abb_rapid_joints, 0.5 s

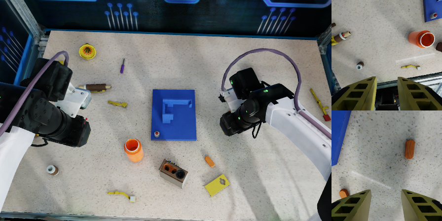R joints 22 103 77 -54 0 -5, 341 -171 84, 15 7 -99, 45 -89 0, 38. L joints -10 79 87 -88 2 2, 240 258 236, 16 -4 -99, -21 -98 1, 26. Camera 34 34 826, 43 1 -90, 4 -100 1
T_ROB_R: MoveAbsJ [21.7,102.9,76.9,-54.4,-0.1,-5.0], vmax, fine, tool0;
T_ROB_R: g_MoveTo 38.1;
T_ROB_L: MoveAbsJ [-9.9,78.6,86.9,-88.3,1.5,1.9], vmax, fine, tool0;
T_ROB_L: g_MoveTo 25.7;

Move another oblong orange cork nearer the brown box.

T_ROB_R: MoveAbsJ [15.0,107.9,80.7,-48.0,-1.7,-9.9], vmax, fine, tool0;
T_ROB_R: g_MoveTo 38.4;
T_ROB_L: g_MoveTo 24.8;
